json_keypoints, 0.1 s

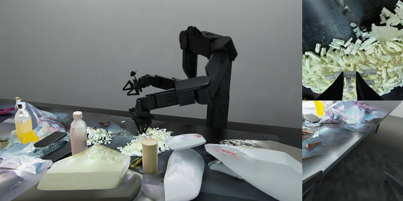R 437 -236 126, 92 -2 -39, -1 -100 2, 99. L 500 260 66, 3 -9 -100, -93 -37 0, 19. Camera 1005 1739 811, -33 -88 -34, -94 35 0
{"right": {"points": [326.8, -234.0, 173.2, 437.8, -176.3, 125.2, 436.5, -295.7, 127.2]}, "left": {"points": [495.4, 270.6, 185.0, 481.3, 252.5, 65.6, 517.8, 267.2, 65.6]}}

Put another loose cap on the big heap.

{"right": {"points": [326.8, -231.8, 172.3, 437.7, -174.0, 124.1, 436.5, -293.4, 126.1]}, "left": {"points": [495.4, 270.6, 185.0, 481.9, 252.7, 65.6, 517.1, 266.9, 65.6]}}
